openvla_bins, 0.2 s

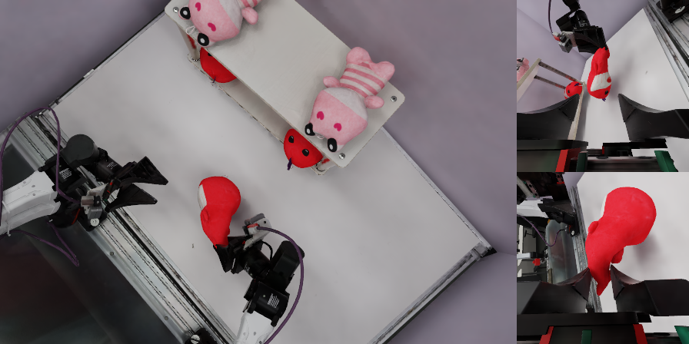R -86 176 1022, -66 -56 50, 73 -33 61, 37. L -252 49 1006, 79 61 0, -45 58 67, 83. Camera 1191, 0 -6 -100

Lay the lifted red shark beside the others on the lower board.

124 127 128 127 122 126 0 131 130 128 128 128 127 254
